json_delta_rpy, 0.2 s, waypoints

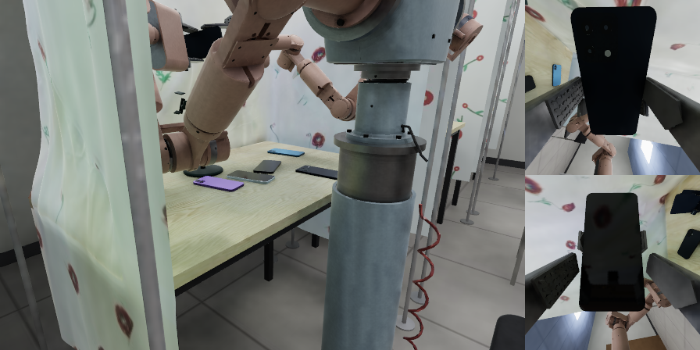R 490 41 393, 21 98 -7, -20 -2 -98, 82. L 516 72 387, 37 -93 -5, 19 2 98, 72. Camera -259 668 315, 63 -72 -30, -75 -66 0

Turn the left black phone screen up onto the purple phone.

{"right": {"position": {"x": 0.2, "y": -0.5, "z": 0.3}, "rotation": {"roll": -0.3, "pitch": 0.1, "yaw": -0.4}, "grip": 0.38}, "left": {"position": {"x": 0.0, "y": 0.1, "z": 0.5}, "rotation": {"roll": -0.4, "pitch": -0.1, "yaw": 0.1}, "grip": 0.38}}
